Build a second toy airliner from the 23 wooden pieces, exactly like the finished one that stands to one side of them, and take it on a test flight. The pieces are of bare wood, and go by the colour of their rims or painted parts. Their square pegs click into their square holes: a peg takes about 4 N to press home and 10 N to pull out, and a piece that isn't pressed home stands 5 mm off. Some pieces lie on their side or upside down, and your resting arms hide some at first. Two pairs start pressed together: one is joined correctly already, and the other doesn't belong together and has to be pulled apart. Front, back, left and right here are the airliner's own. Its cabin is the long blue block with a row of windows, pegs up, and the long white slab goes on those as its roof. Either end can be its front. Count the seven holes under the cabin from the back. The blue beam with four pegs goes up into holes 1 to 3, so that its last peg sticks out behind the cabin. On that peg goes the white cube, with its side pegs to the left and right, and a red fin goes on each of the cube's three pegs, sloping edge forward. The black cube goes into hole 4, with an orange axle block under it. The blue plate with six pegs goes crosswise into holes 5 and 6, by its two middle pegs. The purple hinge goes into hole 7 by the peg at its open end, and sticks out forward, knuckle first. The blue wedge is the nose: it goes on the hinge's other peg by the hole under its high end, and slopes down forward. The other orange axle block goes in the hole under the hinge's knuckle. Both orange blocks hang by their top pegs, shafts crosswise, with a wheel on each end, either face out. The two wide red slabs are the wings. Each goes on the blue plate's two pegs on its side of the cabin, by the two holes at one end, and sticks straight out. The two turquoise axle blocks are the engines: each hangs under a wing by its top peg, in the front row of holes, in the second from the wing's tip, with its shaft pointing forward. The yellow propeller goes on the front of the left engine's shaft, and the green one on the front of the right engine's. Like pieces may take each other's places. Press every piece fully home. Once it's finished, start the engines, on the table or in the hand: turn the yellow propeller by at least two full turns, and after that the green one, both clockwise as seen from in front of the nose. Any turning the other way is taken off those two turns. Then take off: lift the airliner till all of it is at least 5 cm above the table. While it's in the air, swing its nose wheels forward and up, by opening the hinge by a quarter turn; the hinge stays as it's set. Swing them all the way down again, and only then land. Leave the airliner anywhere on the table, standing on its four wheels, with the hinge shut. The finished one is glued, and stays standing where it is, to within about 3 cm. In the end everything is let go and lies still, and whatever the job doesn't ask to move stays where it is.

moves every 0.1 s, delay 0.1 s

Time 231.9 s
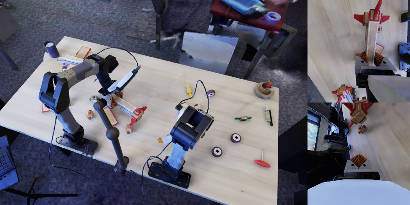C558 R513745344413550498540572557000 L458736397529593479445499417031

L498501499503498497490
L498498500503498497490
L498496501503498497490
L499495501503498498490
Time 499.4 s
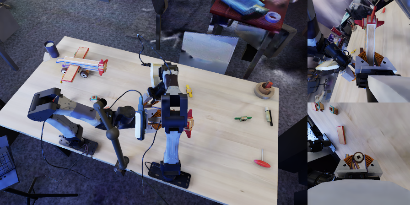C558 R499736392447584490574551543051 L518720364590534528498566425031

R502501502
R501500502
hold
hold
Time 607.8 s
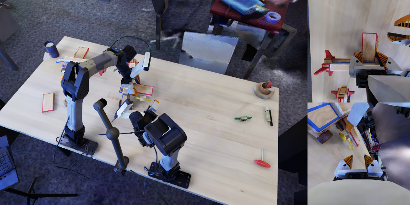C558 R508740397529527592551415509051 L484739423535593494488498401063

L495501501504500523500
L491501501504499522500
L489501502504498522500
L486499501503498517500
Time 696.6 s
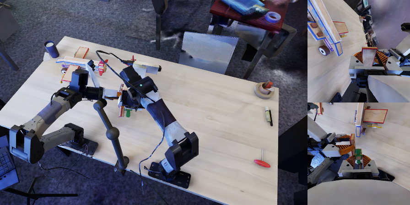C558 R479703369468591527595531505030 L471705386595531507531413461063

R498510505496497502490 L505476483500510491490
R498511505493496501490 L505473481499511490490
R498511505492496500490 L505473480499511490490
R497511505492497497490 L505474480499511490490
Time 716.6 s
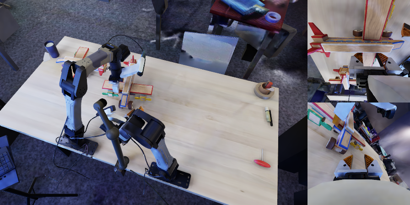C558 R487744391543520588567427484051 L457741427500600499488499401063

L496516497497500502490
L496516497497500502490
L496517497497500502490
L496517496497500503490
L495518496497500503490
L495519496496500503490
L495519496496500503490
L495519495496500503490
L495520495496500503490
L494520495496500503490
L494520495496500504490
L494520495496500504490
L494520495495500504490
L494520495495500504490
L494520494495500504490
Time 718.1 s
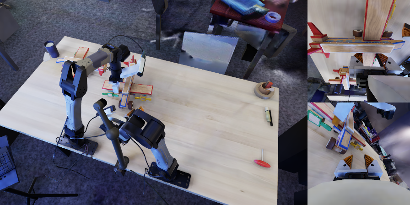C558 R487744391543520588567427484051 L457741427500600499488499401063

L493520494495500504490
L493520492494500504490
L493520491494500504490
L493521491494500504490
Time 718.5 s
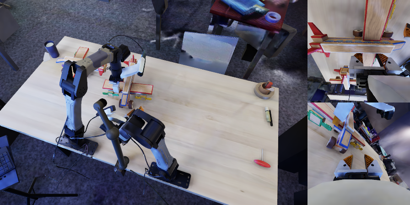C558 R487744391543520588567427484051 L458741428500600501488501401063

L493521490494500504490
L493521490493500504490
L492522490493500504490
L492522490493500504490
L492522490493500504490
L492523490493500505490
L492523489493500505490
L492523489493500505490
L492524489493500505490
L491524489493500505490
L491524489493500505490
L491525489492500505490
L491525488492500505490
L491525488492500505490
L491525488492500505490
L491525488492500505490
L491525488492500505490
L491525489493500505490
L491525488492500505490
L491525488492500505490
L491525488492500505490
L491525488492500505490
L491525488492500505490
L491525489493500505490
L491525489493500505490
L496513495496500502490
L500500501500500500490
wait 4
L500501501500500500521
L500501501500500500521
L500501501500500500519
hold
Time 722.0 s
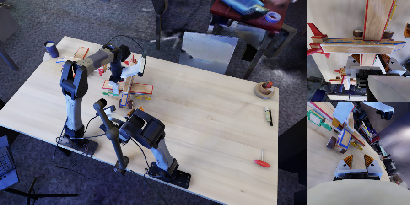C558 R487744391543520588567427484051 L458742428500600501488501401082

hold
L499498500
L499487500501499499500
L500475501502499498500
L500458502506497497500
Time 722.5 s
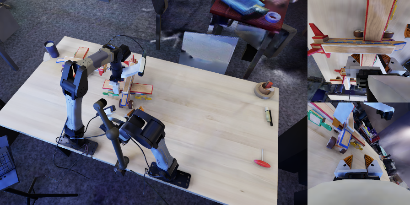C558 R487744391543520588567427484051 L458741429501600501488501401082

L499446502508495495500
L496440499510489494500
L494436497511483494500
L493447495510478494500
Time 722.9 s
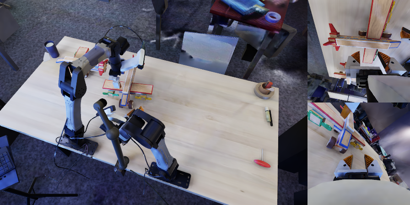C558 R487744391543520588567427484051 L460728431506599510493510401082

L492459496508474495500
L493474496506472496475
L494480498505471496475
L497484501506470496485
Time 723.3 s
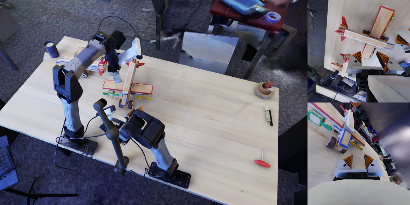C558 R487744391543520588567427484051 L460717431508598517516516403065

L498484502507470495500
L499485504507469494500
L501487506508469493500
L502490507508469492500
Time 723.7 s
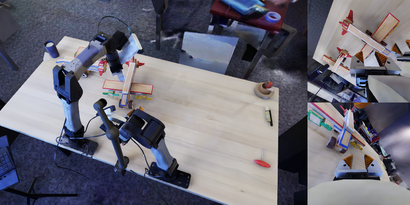C558 R487744391543520588567427484051 L461716431506598520542516411058

L504494507508469492500
L504498507507469492500
L504500507506469492500
L505502508506469492500
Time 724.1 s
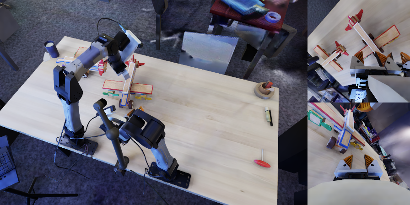C558 R487744391543520588567427484051 L463717432506597525566515426058

L506504508506469491500
L507508507506469491500
L508509507505469491500
L509510508506470491500
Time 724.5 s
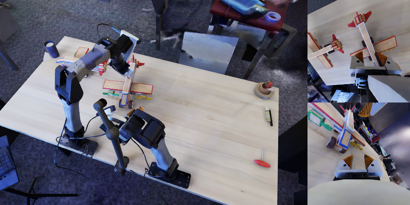C558 R487744391543520588567427484051 L466720433506596528585510448058

L508509509506472491500
L505509508505477493500
L503507508504481495500
L502506508504485496500
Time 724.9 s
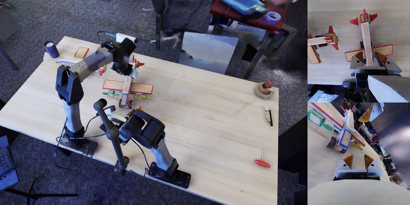C558 R487744391543520588567427484051 L470724433506595530595503469058

L501509506504487497500
L500512505503488498500
L500511505503489499500
L500509506503489498500
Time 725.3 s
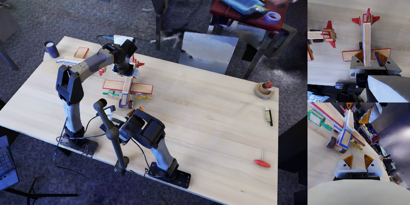C558 R487744391543520588567427484051 L471726434507595531598499480058

L499508506503492499500
L497508505503494501500
L496505504503496502500
L496505504503497502500
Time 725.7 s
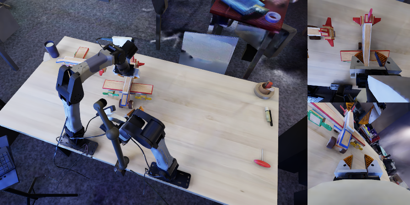C558 R487744391543520588567427484051 L472727435508594533599497486058

L495505504502498502500
L495505504502498503500
L495503503502498502500
L497501503
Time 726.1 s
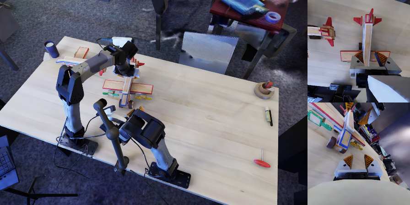C558 R487744391543520588567427484051 L472727435507594534599497487058

L498501501
hold
hold
hold
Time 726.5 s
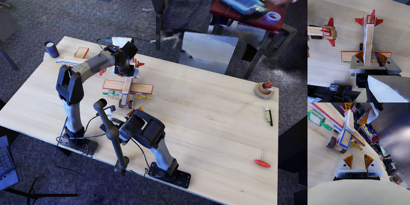C558 R487744391543520588567427484051 L471728436505594535599499488058

hold
L501507502
L502514505500501501500
L502520507
L502521508
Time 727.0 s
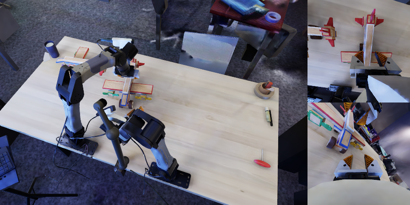C558 R487744391543520588567427484051 L471730436505594535599499488058

L501520508
L501513507
L501509507
L501509507
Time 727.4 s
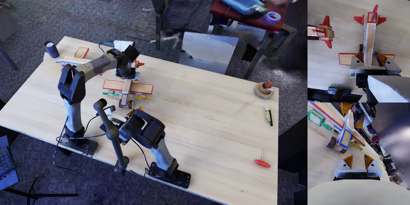C558 R487744391543520588567427484051 L472735437505594535599499488058

L500512506
L499514505
L499514505
L499511505
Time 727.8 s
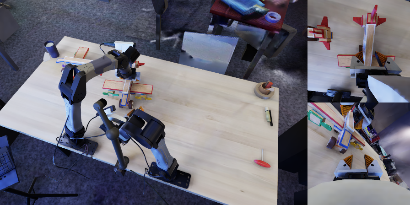C558 R487744391543520588567427484051 L473737438505593535599499488058

L498508505
L498506504
L497505503
L497505503
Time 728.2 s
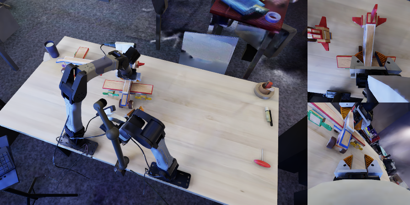C558 R487744391543520588567427484051 L473738438506593536599499488058

L496505502
L496505502
L497503502
hold
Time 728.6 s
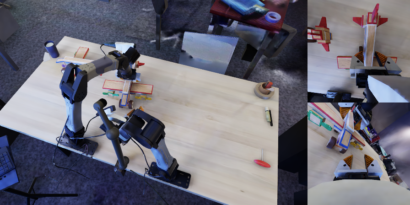C558 R487744391543520588567427484051 L472739439505594535599500487058

hold
hold
hold
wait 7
L501499500500500499460
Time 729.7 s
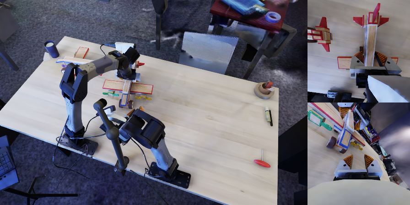C558 R487744391543520588567427484051 L472740439505594535599500487058

L501499500500500499460
L501499500500500499460
L502499499500500499469
L502499499500500499469
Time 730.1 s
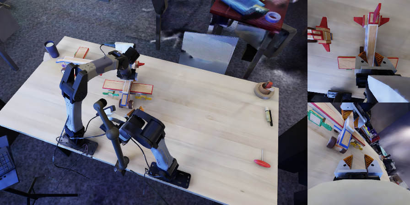C558 R487744391543520588567427484051 L472740439504594535599500487031

L502499499500500499469
L502499499
L502499499
L502499500
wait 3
R505485503499501502500 L502487507505500498490
R509470505498502505500 L504474515509499496490
R520462508496504510500 L504475514509499496490
R528462510495507514500 L505475513509499496490
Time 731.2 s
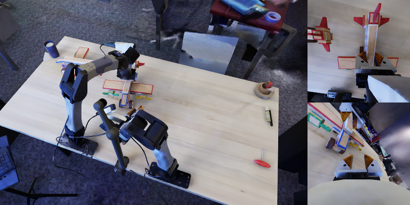C558 R488739391543522588568429484051 L472740439504594535599500487031

R528477508494506512500 L505476513509499496490
R530490504491506512500 L504466512508499496490
R531496501490506513500 L504456511508499496490
R535494502490508518460 L507447511507498494490
